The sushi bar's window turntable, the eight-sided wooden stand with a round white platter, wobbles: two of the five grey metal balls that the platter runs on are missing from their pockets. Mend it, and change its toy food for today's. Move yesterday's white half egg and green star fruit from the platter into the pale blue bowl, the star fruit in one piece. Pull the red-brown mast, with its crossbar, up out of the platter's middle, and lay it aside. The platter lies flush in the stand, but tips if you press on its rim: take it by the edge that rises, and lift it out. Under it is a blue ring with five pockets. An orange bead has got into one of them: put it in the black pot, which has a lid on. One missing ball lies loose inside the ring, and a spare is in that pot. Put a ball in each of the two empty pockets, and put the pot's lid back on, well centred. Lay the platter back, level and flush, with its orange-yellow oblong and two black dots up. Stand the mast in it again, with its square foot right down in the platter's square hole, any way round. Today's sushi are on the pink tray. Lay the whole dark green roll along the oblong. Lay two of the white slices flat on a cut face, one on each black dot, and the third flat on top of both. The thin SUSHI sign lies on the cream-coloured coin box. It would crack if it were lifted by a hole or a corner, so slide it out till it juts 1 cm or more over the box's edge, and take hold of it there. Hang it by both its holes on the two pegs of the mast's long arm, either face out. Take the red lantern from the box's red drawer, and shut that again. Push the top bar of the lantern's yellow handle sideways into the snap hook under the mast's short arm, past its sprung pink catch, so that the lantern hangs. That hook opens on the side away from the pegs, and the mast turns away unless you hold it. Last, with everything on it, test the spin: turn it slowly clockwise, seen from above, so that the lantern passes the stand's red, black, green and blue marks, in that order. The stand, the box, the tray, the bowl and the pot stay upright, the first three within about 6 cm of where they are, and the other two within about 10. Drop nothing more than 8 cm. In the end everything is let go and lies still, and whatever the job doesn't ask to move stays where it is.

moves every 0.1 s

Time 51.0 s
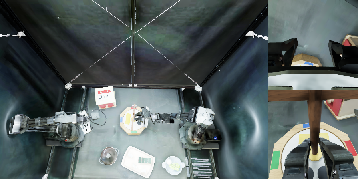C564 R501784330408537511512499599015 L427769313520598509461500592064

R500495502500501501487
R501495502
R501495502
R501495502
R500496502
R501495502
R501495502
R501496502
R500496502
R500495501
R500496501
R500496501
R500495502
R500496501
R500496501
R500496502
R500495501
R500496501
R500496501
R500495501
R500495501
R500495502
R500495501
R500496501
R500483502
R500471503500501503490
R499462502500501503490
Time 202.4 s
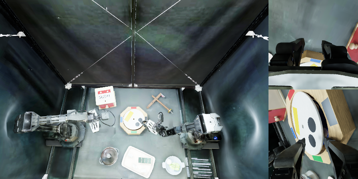C564 R518794321439564546554576466036 L440774316519598505471501596035

R493495497491501494500 L496509499499500504500
R494495496491501495500 L497509499499500504500
R495494495493501497500 L496509499499500504500
R495493494495501499500 L497508499500500503500
R495493494496501501500 L496509499500500504500
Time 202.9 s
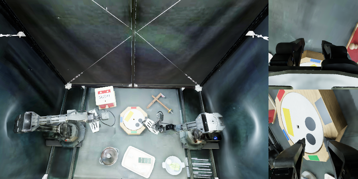C564 R520794320446574540562567459036 L440774316519598505471500596035

R494492494497500501500 L497509499500500503500
R494493493497500501500 L497509499499499503500
R495493493498500500500 L497509499499499504500
R493494494 L497509499499500504500
R493495496 L496509498499500504500
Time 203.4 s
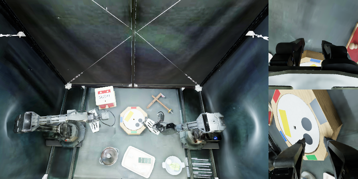C564 R522795320449577539563564456036 L440774316519598505471500596035

R492494495 L497508498499500503500
R492494496 L497508499499500503500
R492495496 L497508499499500503500
R491493496 L497509499500500504500
R492494495 L497509500500499503500
R491494495 L497508499500500503500
R492495495 L497508499499500503500
R492495495 L496509499499500504500
R491494496 L496509499499499504500
R492495496 L497509499500500504500
R492494496 L497509499500500504500
R492494496 L497508499499500503500
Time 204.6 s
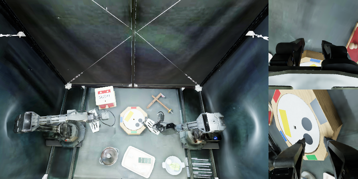C564 R521795320449577539563564456036 L440774316519598505471500596035

R492495495 L496508499499499503500
R492495496 L496509499499499504500
R491494495499499503500 L496509499500500504500
R492494496 L497509499500500504500
R492495496 L497509499500500503500
R492494496 L497508499499499503500
R493495496 L496509499499500504500
R492494496 L496508499499500504500
R492494496 L497509499499500504500
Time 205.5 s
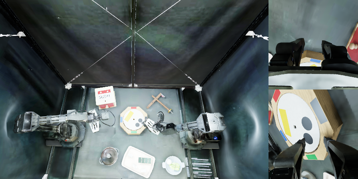C564 R521795319449577539563564456036 L440774316519598505471501596035

R492494496 L497509499500500503500
R493495496 L497508499500500503500
R493495496 L497509499500500503500
R492494496 L497509499499500504500
R492494496 L496509499499500504500
R505479490500497503506 L497509499499500504500
R516463484500496504506 L497508499500500503500
R519470493502492505500 L497508499500500503500
R516485505504488506500 L497509499500500503500
